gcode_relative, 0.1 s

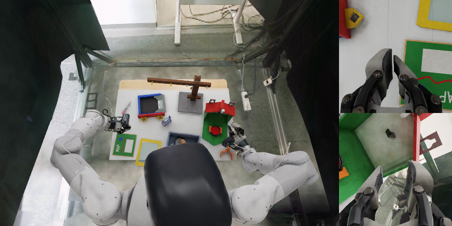R 423 -345 115, 92 40 -3, 25 -51 82, 32. L 420 284 54, 1 -71 -70, -100 -1 0, 0. Camera 29 17 1239, 39 1 -92, 0 -100 -1

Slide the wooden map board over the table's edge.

T1 G91 G1 X1.8 Y-0.9 Z1.6 A-0.4 B-1.0 C-0.3 S33.1
T2 G91 G1 X-0.6 Y0.6 Z-0.2
